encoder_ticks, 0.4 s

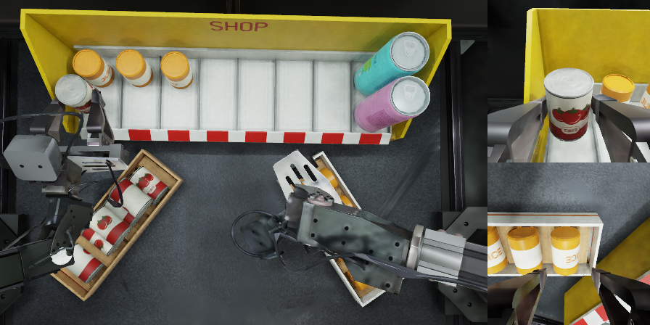R joints -14 13 15 -13 72 -42, 137 -142 87, 15 -20 -97, 83 56 1, 51. L joints 12 1 51 90 68 -142, 271 222 170, 96 -1 -27, 0 -100 1, 40. Camera 149 -2 708, 5 -3 -100, 0 -100 3
1885,2200,2214,1903,2862,1568,51,2183,2060,2623,3070,2825,435,40

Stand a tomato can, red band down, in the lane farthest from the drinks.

1880,2221,2220,1911,2857,1565,51,2179,2063,2623,3075,2830,436,28
